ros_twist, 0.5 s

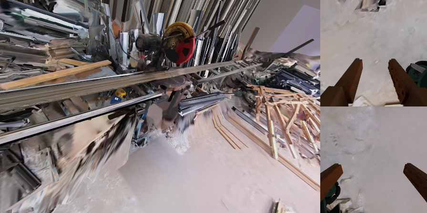R 356 -436 -203, 28 -1 -96, 2 -100 2, 72. L 296 398 -223, 27 -1 -96, -5 -100 -1, 28. Base. Head -30 42. Camera 339 -16 677, 64 -50 -58, -38 -86 33

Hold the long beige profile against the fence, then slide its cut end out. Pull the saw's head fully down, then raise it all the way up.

right_twist: {linear: {x: 0.075, y: -0.072, z: 0.263}, angular: {x: 0.12, y: -0.43, z: 0.12}}
right_gripper: {position: 0.072}
left_twist: {linear: {x: 0.126, y: -0.167, z: 0.126}, angular: {x: -0.12, y: -0.24, z: -0.25}}
left_gripper: {position: 0.000}
cmd_vel: {linear: {x: 0.000, y: 0.000}, angular: {z: 0.000}}
head: {pan: 0.00, tilt: 0.00}
